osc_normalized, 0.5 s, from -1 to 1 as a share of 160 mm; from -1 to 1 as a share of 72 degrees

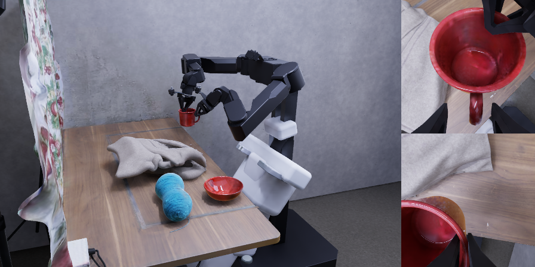R 425 -136 230, 26 8 -96, 13 -99 -5, 7. L 373 -46 233, 52 -46 -72, -68 -73 -3, 41. Camera 995 1684 793, -32 -88 -34, -94 35 0

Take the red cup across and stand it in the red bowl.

[-0.004, 0.000, 0.000, 0.000, 0.000, 0.000, 1.00, 0.001, -0.002, 0.004, -0.003, -0.001, -0.003, 0.35]
